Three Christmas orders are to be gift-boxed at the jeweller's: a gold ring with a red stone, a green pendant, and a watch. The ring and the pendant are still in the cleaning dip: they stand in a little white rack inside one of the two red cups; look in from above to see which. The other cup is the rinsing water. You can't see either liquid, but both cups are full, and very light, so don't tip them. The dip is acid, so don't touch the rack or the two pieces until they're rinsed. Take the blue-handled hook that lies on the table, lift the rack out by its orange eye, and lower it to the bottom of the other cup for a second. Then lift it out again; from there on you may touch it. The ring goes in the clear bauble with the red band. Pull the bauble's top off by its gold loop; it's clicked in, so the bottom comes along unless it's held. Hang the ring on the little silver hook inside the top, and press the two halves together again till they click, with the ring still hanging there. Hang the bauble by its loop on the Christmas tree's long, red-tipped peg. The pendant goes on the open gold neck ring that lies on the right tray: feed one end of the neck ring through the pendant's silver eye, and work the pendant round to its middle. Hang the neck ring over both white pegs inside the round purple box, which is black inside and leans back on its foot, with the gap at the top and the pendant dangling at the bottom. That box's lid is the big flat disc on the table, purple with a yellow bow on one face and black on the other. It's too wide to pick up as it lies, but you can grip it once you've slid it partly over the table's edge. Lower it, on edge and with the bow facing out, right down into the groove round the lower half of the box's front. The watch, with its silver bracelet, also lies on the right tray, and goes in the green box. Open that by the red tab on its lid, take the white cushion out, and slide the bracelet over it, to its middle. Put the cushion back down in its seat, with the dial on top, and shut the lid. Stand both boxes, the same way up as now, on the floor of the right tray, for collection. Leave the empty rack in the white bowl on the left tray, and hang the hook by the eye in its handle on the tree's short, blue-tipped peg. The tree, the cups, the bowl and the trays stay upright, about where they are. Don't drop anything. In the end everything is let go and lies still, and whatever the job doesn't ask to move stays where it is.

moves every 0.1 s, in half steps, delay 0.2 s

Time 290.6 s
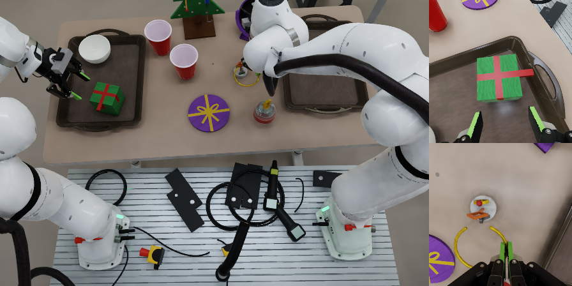C567 R529760430501600500596499529006e589645339 L384753408555582487477500403074e384644319

L488502514497500486505
L490502510497500486500
L489502508498500490500
L493500507
L499500506
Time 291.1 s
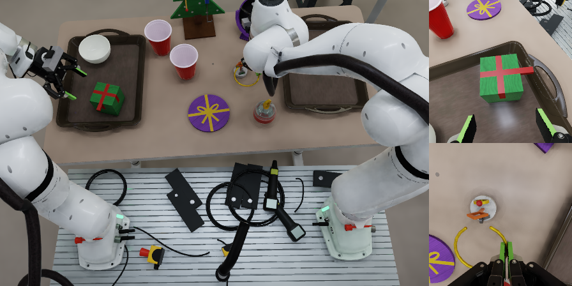C567 R529760430501600500596499529006e589645339 L381753410564576485477500403088e388645329

hold
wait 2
R499512496500508500494
R499520494500514500494
R499526494500512500494
R497518496500508502494
